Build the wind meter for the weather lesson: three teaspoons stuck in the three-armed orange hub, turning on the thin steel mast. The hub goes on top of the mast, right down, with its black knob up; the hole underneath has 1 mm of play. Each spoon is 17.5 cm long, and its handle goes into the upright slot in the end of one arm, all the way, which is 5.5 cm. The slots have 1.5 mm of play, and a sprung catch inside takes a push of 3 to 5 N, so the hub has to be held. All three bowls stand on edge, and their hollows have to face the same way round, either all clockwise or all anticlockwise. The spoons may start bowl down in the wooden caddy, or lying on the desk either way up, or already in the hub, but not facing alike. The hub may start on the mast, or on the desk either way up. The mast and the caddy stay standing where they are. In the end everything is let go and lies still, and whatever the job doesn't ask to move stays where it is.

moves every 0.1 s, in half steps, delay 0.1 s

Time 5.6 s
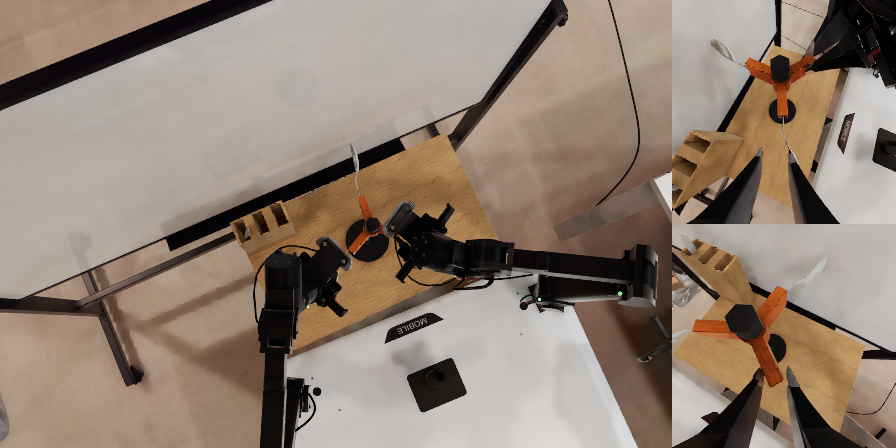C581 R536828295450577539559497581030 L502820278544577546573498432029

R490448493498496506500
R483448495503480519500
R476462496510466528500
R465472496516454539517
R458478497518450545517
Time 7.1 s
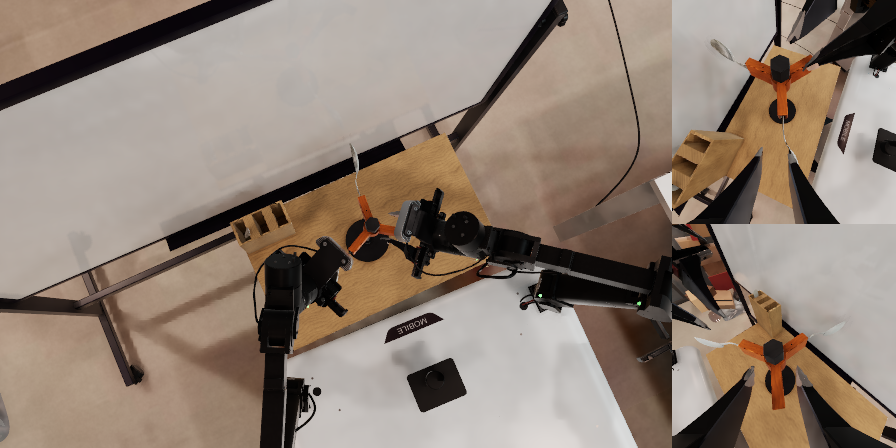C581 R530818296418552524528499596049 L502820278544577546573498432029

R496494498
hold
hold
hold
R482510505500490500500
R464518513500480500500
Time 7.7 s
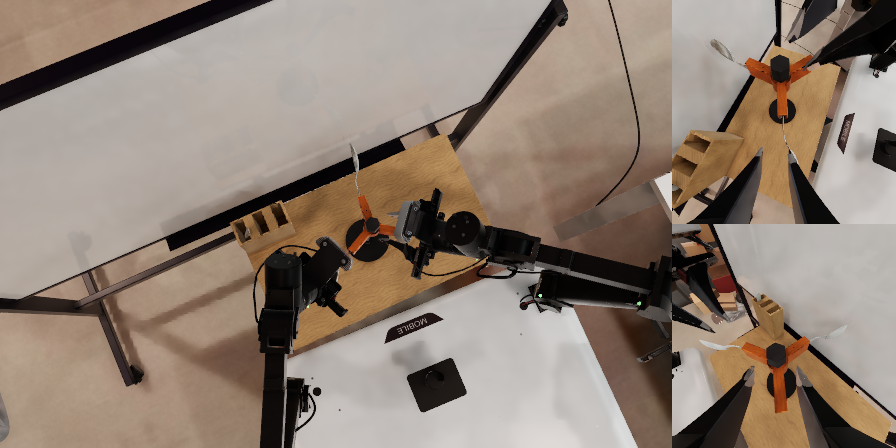C581 R529818296417550522526500597049 L502820278544577546573498432029

R453524513501484498500 L515518504502492494500
R453520508502490501500 L528536510507486490500
R471508503 L532544522508484491500
R487500501 L531540535509484493500
R494494499501500503460 L524532536508488497500
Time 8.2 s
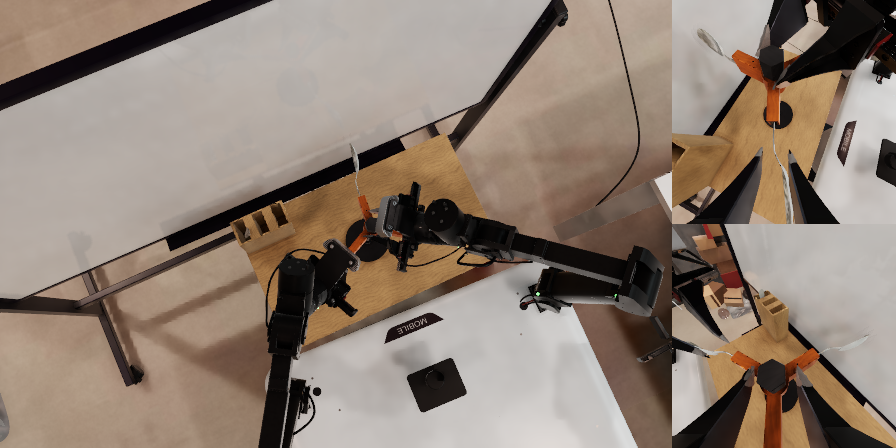C581 R521823299416552516518500598049 L507829279545575549576496436029

R496496498502500501460 L517526536505492498500
R498498499502500501464 L507510525504494500500
R499498502500500500475 L501500513
R497498501500500500475 L497494507504498502471
R499500502500500500475 L497496507504498502471
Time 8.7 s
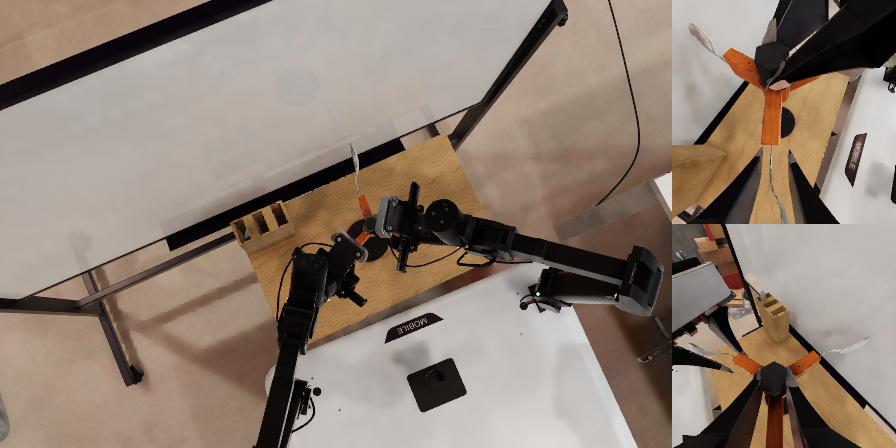C581 R520823298415551516518500598026 L511833283545573552579496438022

L498496506504498502485
L500496504
L501496503
L501496503
L501494503497500503497
L499490502490500509497
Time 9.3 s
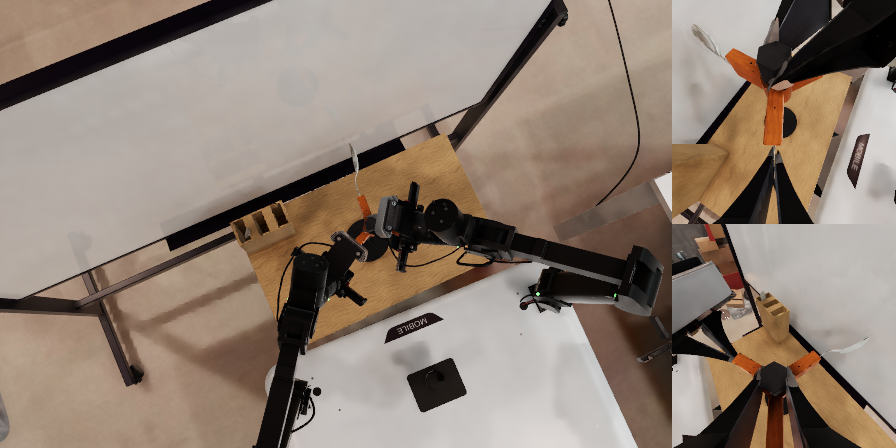C581 R520822298415551515518500598026 L510833284543574552579497439004

L500488500489500510497
L499490497490500509497
R504508502502502496490 L498496495491500505497
R507516505501504494490 L495502491494500504497
R508516506501504494490 L492506488494500504497
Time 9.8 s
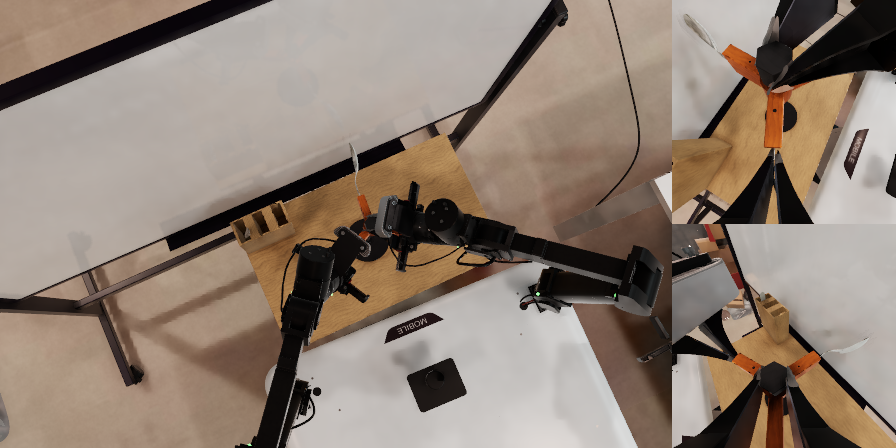C581 R520822298415551515518500598026 L510832284539580547579497439004

R508516508501504494490 L487508484494498504497
R508514508501504494490 L483506479494498504497
R508514506501504494490 L482508475494500504497
R508514506501504494490 L485508480494500504497
R507514505501502494490 L486506481
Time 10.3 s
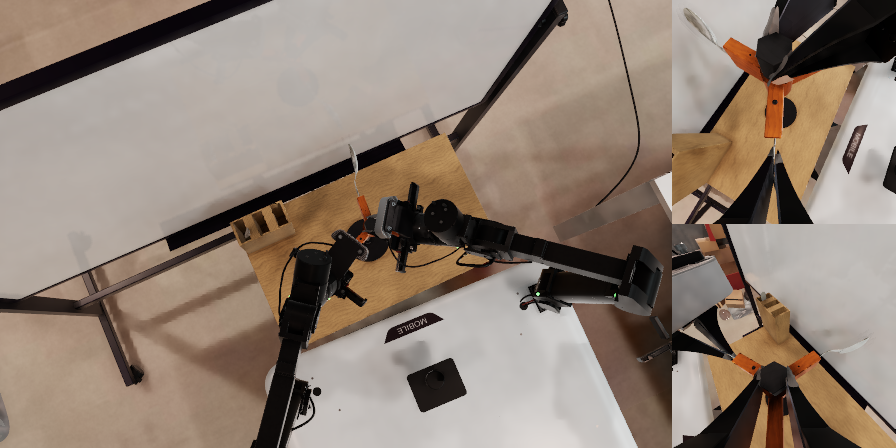C581 R520822298415551515518500598026 L508832281538580546579497439004

R507514503501502494490 L486506481
R506514502 L485506480497500501498
R504512500 L486506483
R504512495497498497490 L488502482500502500498
R503512497 L493504486
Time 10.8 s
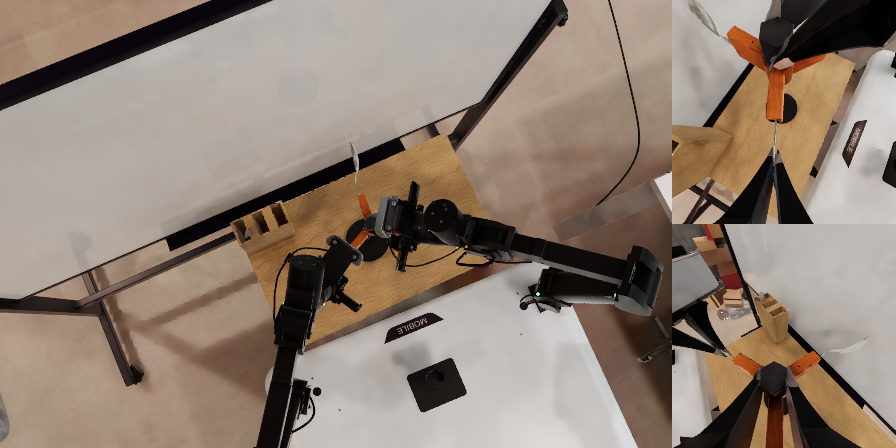C581 R520822299415551516518499598026 L506832279538580546580497440004

R504512495 L496504489
R504510495 L498504495
R504510495 L498504495
R504512495 L498504495
R504510495 L498504495
R503510497 L498504495
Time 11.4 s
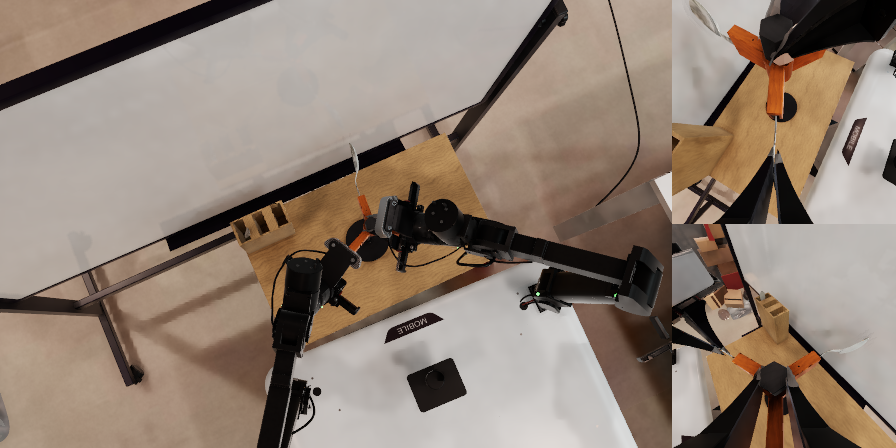C581 R520822298415551516518500598026 L505832278538580546579497439004

R502510496 L499504497
R502508496
R503508499
R503508499
R503508499
R501508498
R503508499
R503506499
R503506499
R503506499
R503508499
R501508498 L493500491
R501506498 L486500483
R503506499 L476502470
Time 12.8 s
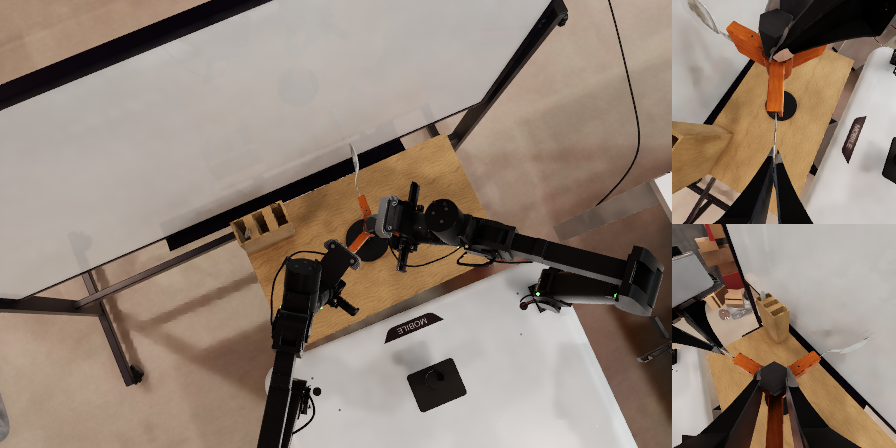C581 R520822298415551515518500598026 L504832277538580546579497439004

R502506501 L473502467
R502508501 L474500469
R503506499 L481498474
R503506499499500497525 L491496481
R503506499499500497525 L497496488
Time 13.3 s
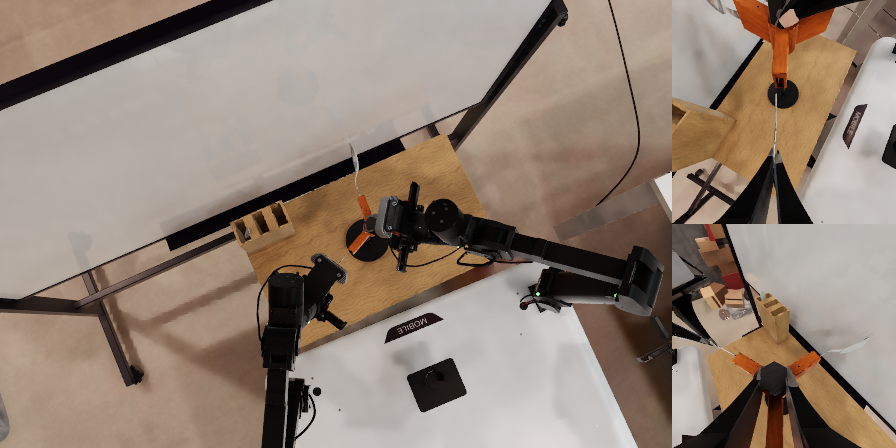C581 R521823298416551515518500598027 L498833270537581546580498440004

R500502500501500498520 L479486498505510498498
R500498504502504501505 L462476501508518497498
R524484500 L469446506520536500498
R548468495 L485422504530552502498
R554454482512486512500 L529422515535560504498
